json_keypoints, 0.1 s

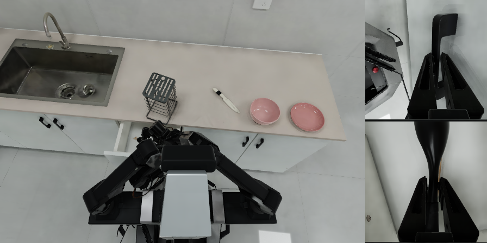R 331 160 -117, 22 51 -83, 94 -34 4, 12. L 191 206 -127, 56 17 -81, 83 -8 55, 8. Camera -134 22 988, 48 -2 -88, -1 -100 2
{"right": {"points": [305.1, 98.6, -16.7, 316.5, 165.1, -117.2, 346.2, 154.3, -116.0]}, "left": {"points": [124.4, 186.1, -29.5, 202.9, 204.9, -119.4, 179.3, 207.2, -135.1]}}

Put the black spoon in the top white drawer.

{"right": {"points": [307.8, 97.2, -38.4, 323.7, 161.9, -138.7, 342.6, 155.3, -138.0]}, "left": {"points": [124.3, 186.9, -31.4, 197.9, 206.2, -124.8, 181.1, 207.8, -135.5]}}
